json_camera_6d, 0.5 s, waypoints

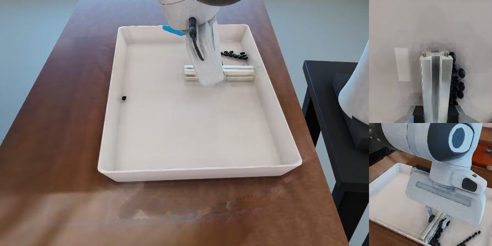R 59 -95 697, 38 71 59, 1 -65 76, 20. Camera 398, 1 -76 -65
{"arm": {"position": [0.059, -0.095, 0.697], "rotation": [-0.923, 0.288, 0.254, 0.008, -0.646, 0.763], "gripper": 0.020}}

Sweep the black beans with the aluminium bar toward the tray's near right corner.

{"arm": {"position": [0.054, -0.132, 0.725], "rotation": [-0.894, 0.141, 0.425, 0.250, -0.630, 0.735], "gripper": 0.000}}
